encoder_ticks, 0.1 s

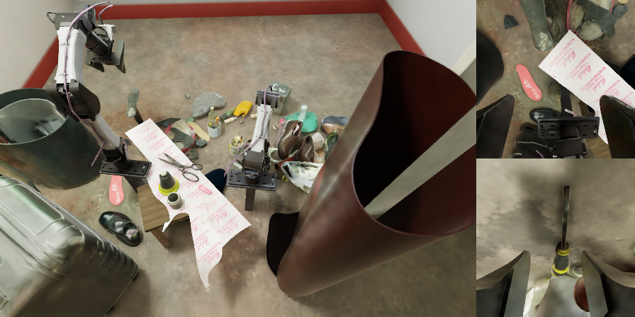R joints -7 155 40 23 6 -91, 195 -359 52, -5 -10 -99, 99 -11 -4, 50. L joints 10 86 110 -86 6 9, 281 320 614, 47 -1 -88, -1 -100 1, 87. Camera -515 -279 1264, 54 6 -84, 11 -99 0
1964,3815,2507,2308,2117,1012,50,2164,3027,3300,1067,2111,2154,87

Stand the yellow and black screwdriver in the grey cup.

1955,3838,2524,2354,2114,1003,50,2164,3027,3300,1067,2111,2154,87
